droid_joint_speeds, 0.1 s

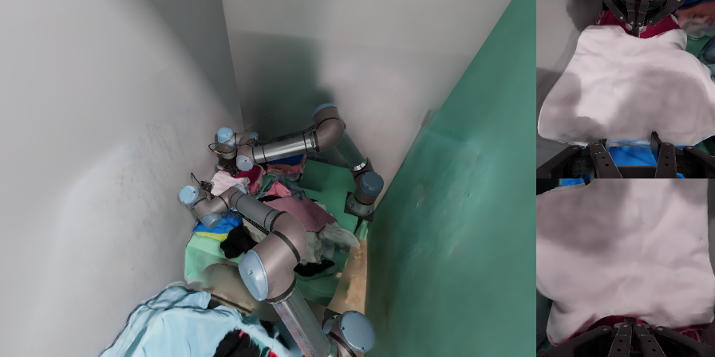R joints -68 -128 -68 -74 90 121, 733 -193 123, -1 -1 -100, 99 -16 -1, 0. L joints 64 -47 71 -129 -116 -123, 734 1 111, 2 -49 -87, -100 -6 1, 55. Camera 233 546 1101, 24 -61 -75, -93 -36 0

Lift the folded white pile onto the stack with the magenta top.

[0.00, 0.02, 0.08, -0.10, 0.00, 0.00, 1.00, 0.00, -0.04, -0.04, 0.08, 0.00, -0.01, 0.37]
